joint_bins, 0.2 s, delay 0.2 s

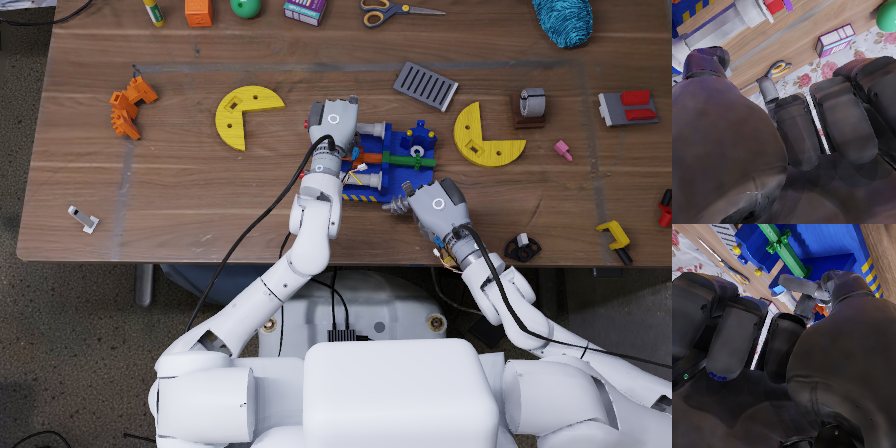R joints -86 -64 -22 -144 -70 -25 10, 384 -110 114, 44 2 -90, -88 -19 -44, 12, tips -53 -158 226, -52 -176 226, -25 -142 130, -7 -151 124, 12 -154 121. L joints 51 21 45 -116 87 37 -24, 553 7 128, 42 -7 -90, 90 17 41, 34, tips -55 143 227, -55 187 228, -20 146 129, -1 148 123, 18 153 118. Camera -14 54 1279, 29 -1 -96, -2 -100 0

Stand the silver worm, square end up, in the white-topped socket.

142 118 129 134 126 146 127 0 128 128 128 128 128 128 128 128 128 128 128 128 128 128 128 128 128 128 128 128 128 128 99 128 128 128 128 128 128 128 128 128 128 128 128 128 128 128
